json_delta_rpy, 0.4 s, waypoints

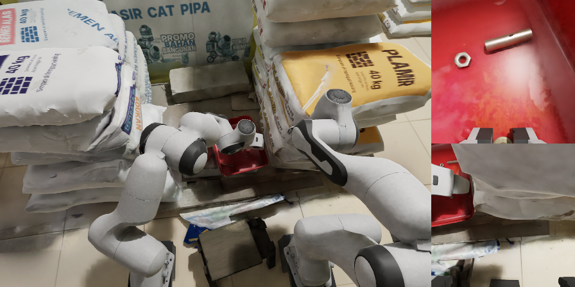R 332 -319 423, 1 2 -100, 2 -100 -2, 78. L 501 -106 115, 20 -3 -98, -17 -99 0, 14. Camera -152 43 1302, 50 -1 -87, -5 -100 -2

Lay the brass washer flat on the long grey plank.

{"left": {"position": {"x": -13.2, "y": 8.5, "z": 48.0}, "rotation": {"roll": 0.1, "pitch": 0.9, "yaw": 0.0}, "grip": 0.16}}
